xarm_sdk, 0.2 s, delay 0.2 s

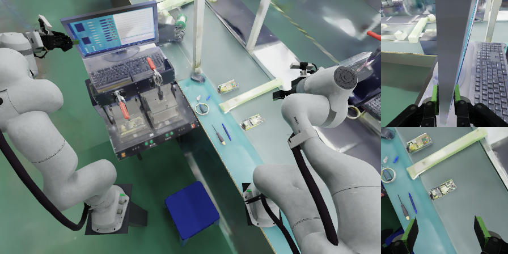R 346 -444 376, 45 1 -89, -2 -100 -2, 88. L 739 560 372, 61 -68 -41, -77 -63 -10, 25. Camera -179 0 1113, 47 -3 -88, -3 -100 1
right.set_servo_cartesian([346.5, -443.6, 376.0, -178.8, -27.0, -1.5])
right.set_gripper_position(850)
left.set_servo_cartesian([739.1, 559.7, 371.9, -166.9, -64.8, -62.5])
left.set_gripper_position(242)

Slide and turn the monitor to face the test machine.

left.set_servo_cartesian([740.7, 562.2, 369.7, -168.4, -65.8, -56.6])
left.set_gripper_position(0)
